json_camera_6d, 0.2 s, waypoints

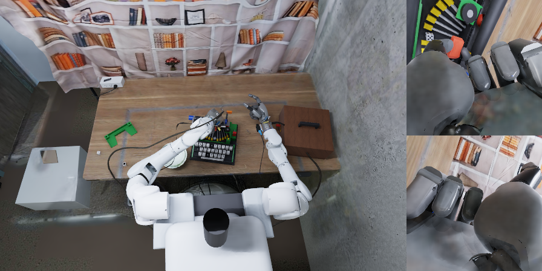R 248 -193 1420, -90 -41 14, -36 54 -76, 95, tips -60 -111 232, -64 -227 231, -14 -138 140, 5 -143 133, 20 -150 124. L 56 -42 1381, -31 35 88, 32 -84 44, 16, tips -62 155 218, -62 180 219, -32 150 130, -9 154 129, 2 168 111. Camera 1332, -1 -47 -88
{"right": {"position": [0.248, -0.193, 1.420], "rotation": [-0.233, 0.733, 0.638, -0.363, 0.543, -0.757], "gripper": 0.095, "thumb": [-0.060, -0.111, 0.232], "index": [-0.064, -0.227, 0.231], "middle": [-0.014, -0.138, 0.140], "ring": [0.005, -0.143, 0.133], "little": [0.020, -0.150, 0.124]}, "left": {"position": [0.056, -0.042, 1.381], "rotation": [-0.896, -0.418, -0.147, 0.318, -0.837, 0.444], "gripper": 0.016, "thumb": [-0.062, 0.155, 0.218], "index": [-0.062, 0.180, 0.219], "middle": [-0.032, 0.150, 0.130], "ring": [-0.009, 0.154, 0.129], "little": [0.002, 0.168, 0.111]}}

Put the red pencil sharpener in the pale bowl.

{"right": {"position": [0.248, -0.193, 1.420], "rotation": [-0.233, 0.733, 0.638, -0.363, 0.543, -0.757], "gripper": 0.095, "thumb": [-0.060, -0.111, 0.232], "index": [-0.064, -0.227, 0.231], "middle": [-0.014, -0.138, 0.140], "ring": [0.005, -0.143, 0.133], "little": [0.020, -0.150, 0.124]}, "left": {"position": [0.044, -0.037, 1.376], "rotation": [-0.902, -0.410, -0.138, 0.312, -0.837, 0.449], "gripper": 0.008, "thumb": [-0.062, 0.155, 0.218], "index": [-0.062, 0.180, 0.219], "middle": [-0.032, 0.150, 0.130], "ring": [-0.009, 0.154, 0.129], "little": [0.002, 0.168, 0.111]}}
